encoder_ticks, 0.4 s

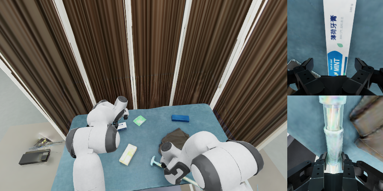R joints 30 2 -13 -167 -31 147 -60, 243 -213 27, -20 -36 -91, 87 -49 0, 26. L joints 0 31 -2 -106 31 133 4, 636 288 90, 1 36 -93, -96 -26 -11, 85. Camera -77 33 1138, 71 -1 -71, -3 -100 -1
2388,2065,1899,147,1698,3719,1369,26,2047,2406,2028,839,2399,3561,2098,85

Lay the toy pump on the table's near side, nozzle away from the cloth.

2399,1997,1913,182,1760,3619,1318,10,2047,2406,2028,839,2399,3561,2098,85
